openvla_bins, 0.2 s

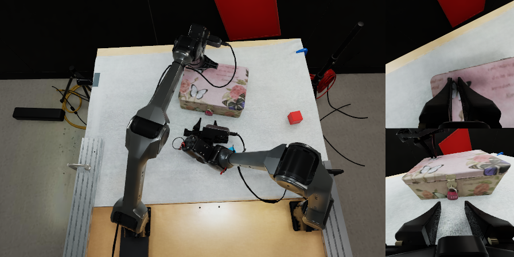R 54 -20 983, 11 -71 69, 98 18 3, 49. L 24 -246 1007, 17 -6 98, 94 32 -14, 11. Camera 950, -2 -36 -93

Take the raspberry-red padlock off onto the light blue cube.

129 129 129 132 136 126 127 128 128 128 128 128 128 24
